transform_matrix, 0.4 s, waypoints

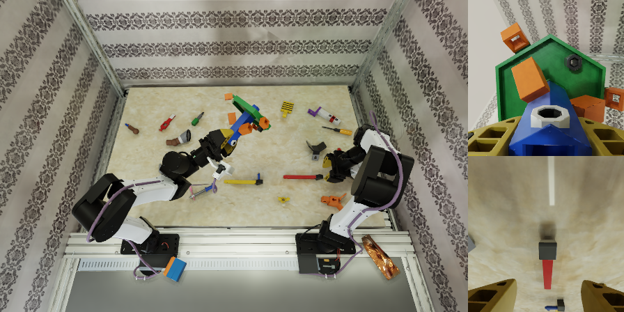R 254 -344 69, 1 42 -91, -100 7 3, 48. L 259 14 318, 44 -82 36, 21 -30 -93, 38. Camera -173 -11 966, 49 2 -87, 0 -100 -2
right matrix: -0.072 -0.997 0.006 0.254 -0.903 0.067 0.425 -0.344 -0.424 0.025 -0.905 0.069; gripper: 0.048
left matrix: -0.875 0.211 0.436 0.259 -0.483 -0.300 -0.822 0.014 -0.043 -0.930 0.365 0.318; gripper: 0.038

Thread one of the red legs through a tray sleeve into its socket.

right matrix: -0.044 -0.999 0.023 0.255 -0.896 0.050 0.441 -0.340 -0.441 -0.001 -0.897 0.055; gripper: 0.047
left matrix: -0.875 0.211 0.436 0.259 -0.483 -0.300 -0.823 0.014 -0.043 -0.930 0.365 0.318; gripper: 0.000
